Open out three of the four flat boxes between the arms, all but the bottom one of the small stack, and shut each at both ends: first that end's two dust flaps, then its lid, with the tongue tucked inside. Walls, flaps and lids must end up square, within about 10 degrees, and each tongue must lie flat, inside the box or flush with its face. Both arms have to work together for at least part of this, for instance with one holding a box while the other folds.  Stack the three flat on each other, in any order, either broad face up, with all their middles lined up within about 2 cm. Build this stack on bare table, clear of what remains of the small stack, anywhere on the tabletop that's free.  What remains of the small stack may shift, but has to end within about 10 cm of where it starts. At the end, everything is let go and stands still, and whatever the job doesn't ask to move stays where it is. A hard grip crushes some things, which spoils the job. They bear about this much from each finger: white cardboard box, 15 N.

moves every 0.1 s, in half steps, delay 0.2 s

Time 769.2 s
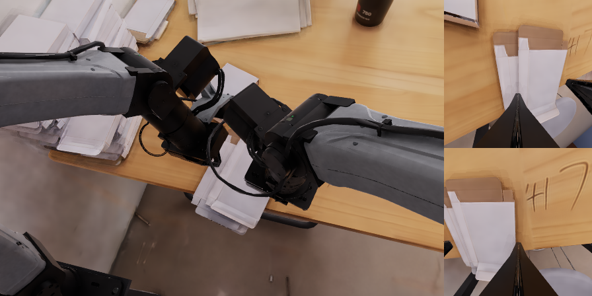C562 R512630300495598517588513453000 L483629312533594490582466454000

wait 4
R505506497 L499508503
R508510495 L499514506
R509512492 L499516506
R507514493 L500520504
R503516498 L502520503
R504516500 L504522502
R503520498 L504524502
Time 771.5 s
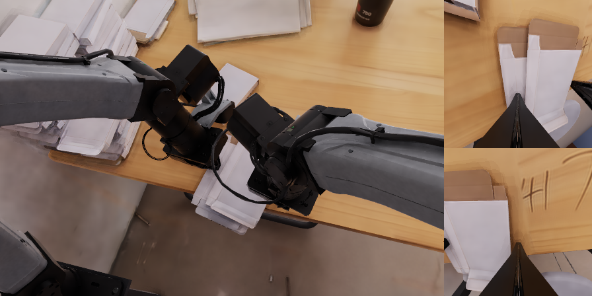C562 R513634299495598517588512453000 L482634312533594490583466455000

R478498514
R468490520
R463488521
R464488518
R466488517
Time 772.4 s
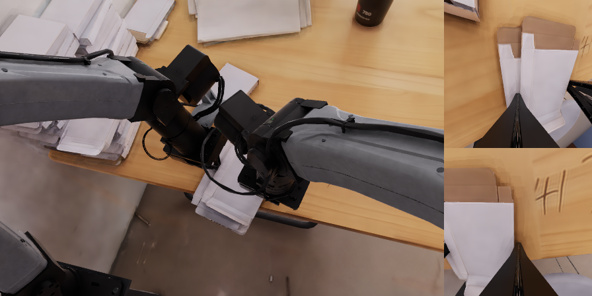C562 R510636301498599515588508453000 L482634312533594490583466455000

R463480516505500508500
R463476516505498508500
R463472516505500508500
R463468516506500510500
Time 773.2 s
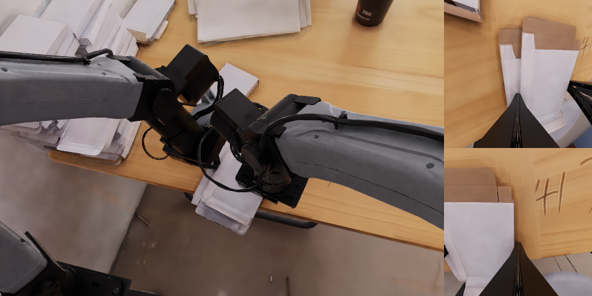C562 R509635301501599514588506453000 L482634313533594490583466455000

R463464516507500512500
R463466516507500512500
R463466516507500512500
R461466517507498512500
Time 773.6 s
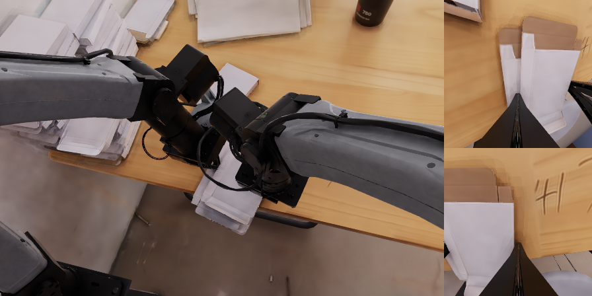C562 R509635301501599513588506453000 L482634313533594490583466455000

R463468516507498512500
R465472515507500512500
R470480512506500513500 L505500497
R475484509505500511500 L507500493
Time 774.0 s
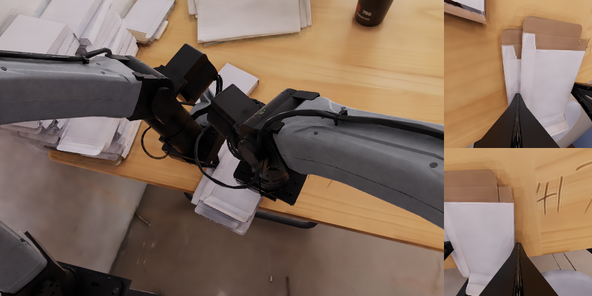C562 R509633302501599514588506453000 L481634313533594490583467456000

R477484508504498510500 L509498492
R478486507504498510500 L509498492
R480486506504498510500 L511498491
R482488505503498508500 L512498490497502495500
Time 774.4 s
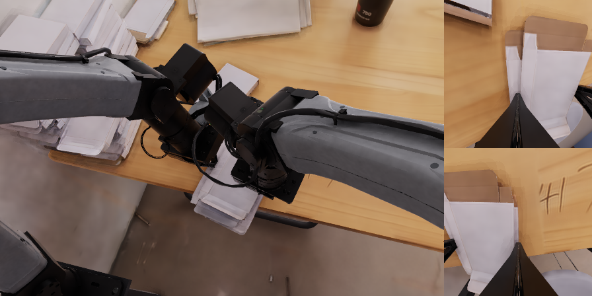C562 R508632303500599515588507453000 L481635314531595492584468456000

R482488505503498508500 L512498490497502495500
R482488505503498508500 L511498488497502495500
R482490505503498508500 L511498488497504495500
R483490503503498508500 L513498487496504493500
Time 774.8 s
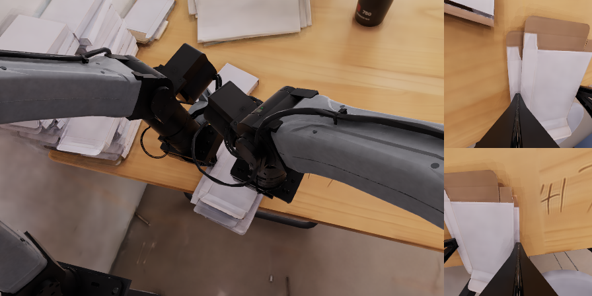C562 R507632303500599516588508453000 L480635314531595492584469456000

R483490503503498508500 L513498487496504493500
R483490503503498508500 L513498487496502493500
R483490503503498508500 L513498487496502493500
R483490503503498508500 L513498487496504493500
R485490502503498508500 L513498487496504493500
R485490502502498506500 L513498487496504493500
R485490502502498506500 L513498487496504493500
R485490502503498508500 L515496486496504493500
R484492501502498506500 L515496486496504493500
R486492500502498506500 L514496484496504493500
R487492501502498506500 L515496486496504493500
R487492501502498506500 L514498484494504494500
R487492501502498506500 L514496484496504493500
R487492501502498506500 L516496485496504493500
R487492501502498506500 L515496483494504494500
R487492501502498506500 L516496485496504493500
R487492501502498506500 L516496485496504493500
R487492501502498506500 L515496483496504493500
R487492501502498506500 L515496483495504492500
R484496501502498506500 L516496485495504492500
R481498503502498506500 L515496483493504493500
R479500504502498506500 L515496483495504492500
R477502505502498506500 L515496483495504492500
R477500505500498504500 L517496482493504493500
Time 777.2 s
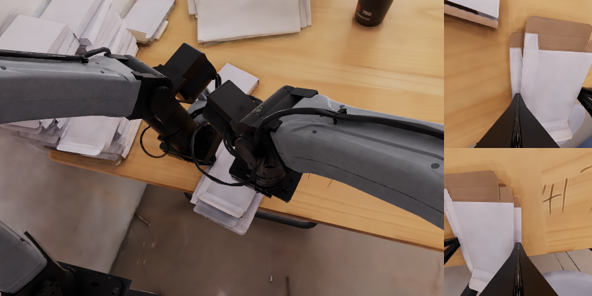C562 R507632303499599517588509453000 L480635315530595493585470456000

R477500505499498506500 L517496482493504493500
R479500504 L519496481495506492500
R487506499 L520496480495506492500
R504514491493498497500 L520496480493506493500
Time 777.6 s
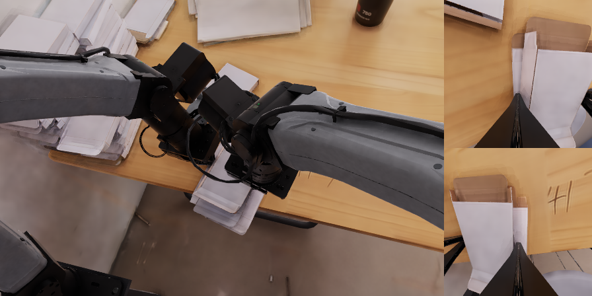C562 R503629306495598520587514454000 L479635315530595493585470456000

R504512491493498497500 L519496481493506493500
R504512491493498497500 L519496481495504492500
R504514491493498497500 L519496481495504492500
R504516491493498497500 L518496479493506493500
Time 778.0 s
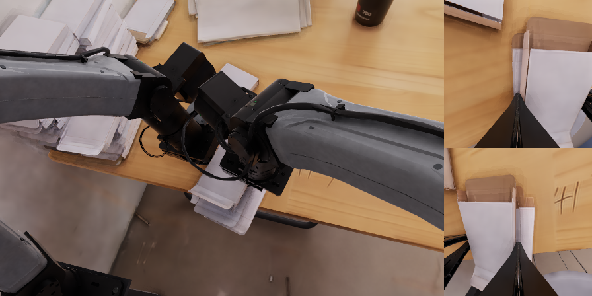C562 R503629306495598520587514453000 L479635315530595493585470456000

R504518491493498497500 L519496481493506493500
R504518491493498497500 L519496481493504493500
R504518491493498497500 L519496481493504493500
R504516491493498497500 L519496481493506493500
R504516491493498497500 L519496481495506492500
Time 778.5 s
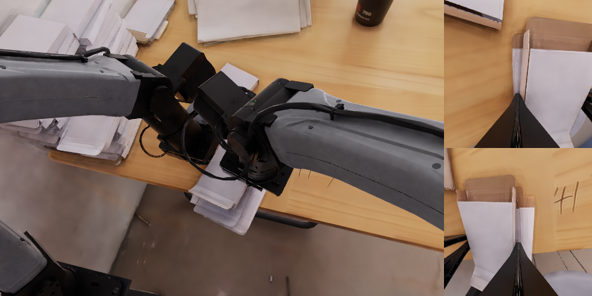C562 R503629306495598520587513453000 L479635315530595493585470456000

R504516491494498499500 L519496481495506492500
R504516491494498499500 L519496481493504493500
R504514491494498499500 L519496481493504493500
R502512492 L519496481493506493500
R502510492 L519496481493506493500
R503508493 L519496481495504492500
R503506493 L519496481495504492500
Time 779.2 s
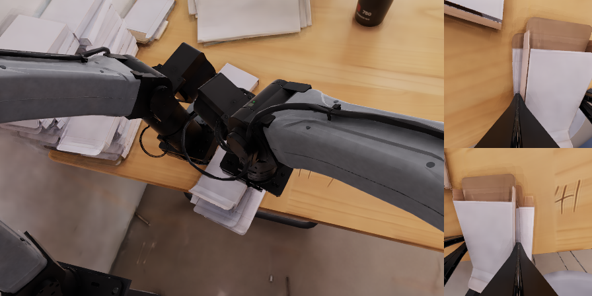C562 R503630305496598519588513453000 L479635315530595493585470456000

R503506493 L519496481493506493500
R504506495 L519496481493506493500
R504506495 L519496481495504492500
R504506495 L519496481493504493500
R504506495 L518496479493506493500
R504506495 L519496481493506493500
R504506495 L519496481493504493500
R504504495 L519496481493504493500
R502504496 L519496481493506493500
R504502500 L519496481495506492500
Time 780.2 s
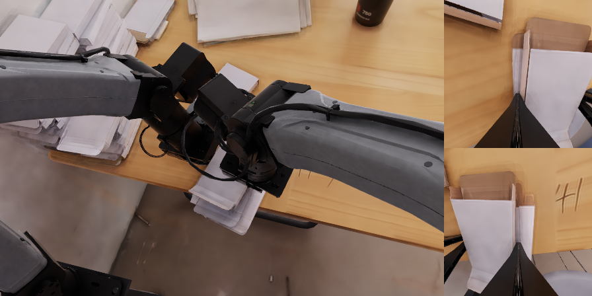C562 R503630305495598517588513454000 L479635315530595493585470456000

R507500503 L519496481495504492500
R507500503 L519496481493504493500
R505498504 L518496479493504493500
R505498504 L519496481493504493500
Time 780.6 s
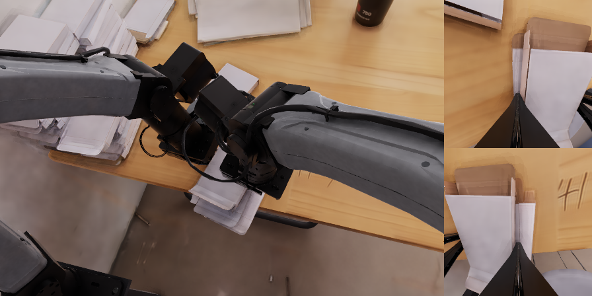C562 R502631304494599516588513454000 L480635315530595493585470456000

R513494499 L505496492493504493500
R520490494 L492494505493504493500
R525474491 L488478507495504492500
R531456490 L486462509498504497500
R535430492 L490444511
R536410494506504498500 L498426523508500497500
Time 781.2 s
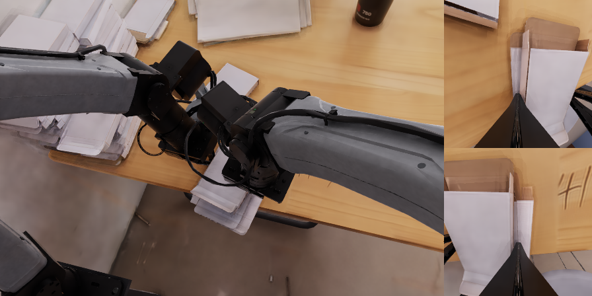C562 R503633302495599514588511455000 L479634313533594487583465456000

R542414495519492500500 L507420529514498496500
R542424499532482501500 L508418528516498495500
R556426495539474499500 L513430520518500505500
R571426493542472495500 L516440514520500516500
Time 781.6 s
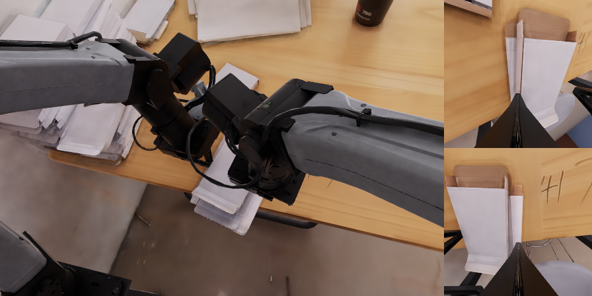C562 R506624299491598518590516459000 L479628312531593483583464456000

R576422490542470492500 L525452506522502524533
R576420490544468491500 L529464501522500531533
R558440499532478491500 L516476511519494523519
R555446501530482491500 L510490512518492524533
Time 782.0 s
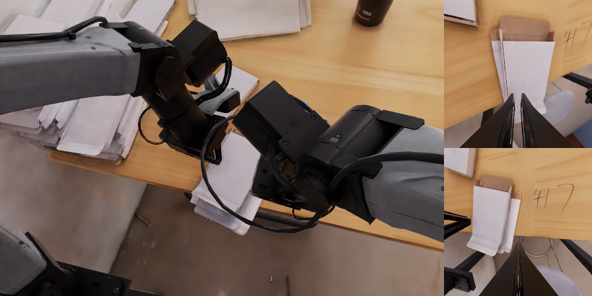C562 R512616296485594532594523477000 L483623310524596484582471451022

R553454502530484491500 L506494513517492527533
R558452499528486492500 L514494510519494526516
R547454503523492492500 L508490516518494517500
R544460505521494492500 L498488523517492515533
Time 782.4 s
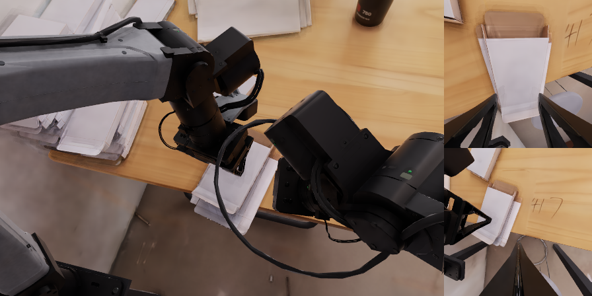C562 R517608293478588542596526496000 L488624307512598486584483449064

R541468505519496493500 L493486526516494514533
R543468504517498494500 L496488524516496514516
R539466506517500494500 L495486522516496514500
R539468506517500494500 L495486522515496512500
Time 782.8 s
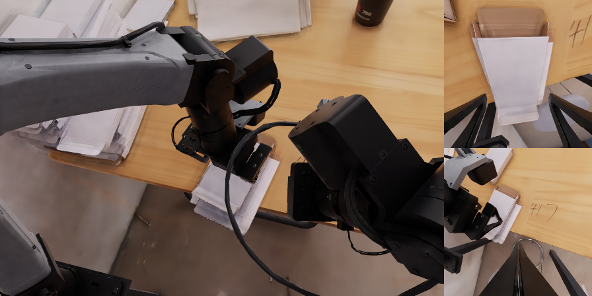C562 R519605292475585547597526505000 L488625306506599488585489449097

R538470504516500495500 L496486524515496512500
R539470506516500495500 L497486521515496512500
R535472506514502496500 L497486521515498509500
R532480506511504495500 L495482522514496508500
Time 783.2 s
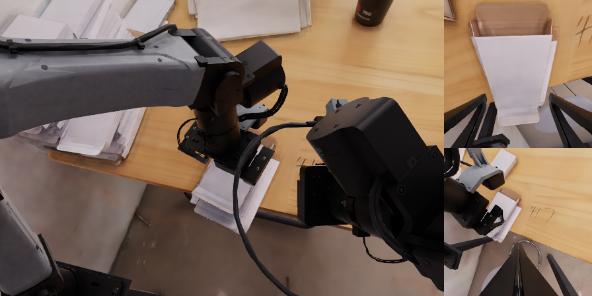C562 R521602292473583549596525510000 L489626306502599489585493448097

R529486505510506496500 L494480525513496506500
R528488506507508496500 L496480524513496506500
R529486508505510497500 L495482522514496503500
R527486509505510497500 L496484519511496502500
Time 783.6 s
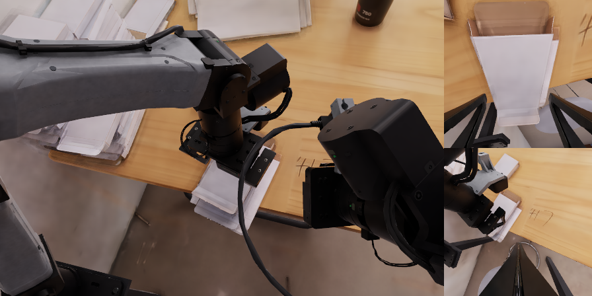C562 R521601292472581551596524513000 L489625306499600490585496448097

R527486509505510497500 L496488512508498502500
R522486505505508497500 L499488510
R517490504505506497500 L500490504
R511494502 L501492502
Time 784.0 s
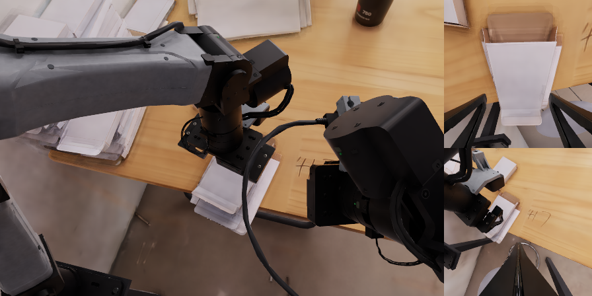C562 R523600293474581553596524511000 L488625308497600494586499449097

R506500501 L500492500
L502492499
L502492499
L502492499
